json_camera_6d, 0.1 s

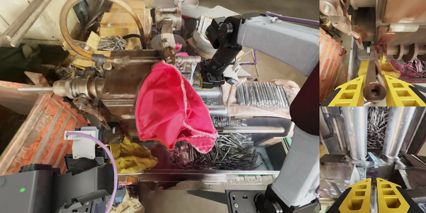R 171 -83 572, -17 48 86, 7 88 -48, 4. L -185 128 453, 1 -27 96, 100 -1 -1, 25. Camera 539, -1 -48 -88
{"right": {"position": [0.171, -0.083, 0.572], "rotation": [0.982, 0.019, 0.186, 0.073, 0.876, -0.477], "gripper": 0.004}, "left": {"position": [-0.185, 0.128, 0.453], "rotation": [-0.014, -0.963, -0.270, 1.000, -0.012, -0.009], "gripper": 0.025}}

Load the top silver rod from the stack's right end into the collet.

{"right": {"position": [0.171, -0.078, 0.569], "rotation": [0.959, 0.174, 0.225, -0.022, 0.834, -0.551], "gripper": 0.000}, "left": {"position": [-0.185, 0.128, 0.453], "rotation": [-0.015, -0.963, -0.270, 1.000, -0.013, -0.009], "gripper": 0.000}}
